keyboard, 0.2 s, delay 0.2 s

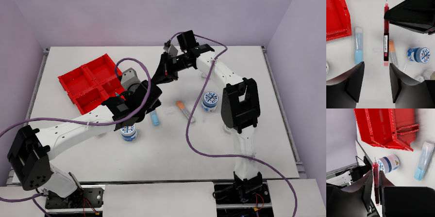R -32 788 590, -85 52 1, 52 84 15, 9. L -43 770 486, 8 60 80, 85 -46 26, 43. Camera 953, 1 86 51, 100 -1 0

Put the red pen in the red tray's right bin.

R> r1 x9 L> d1 f4 w5
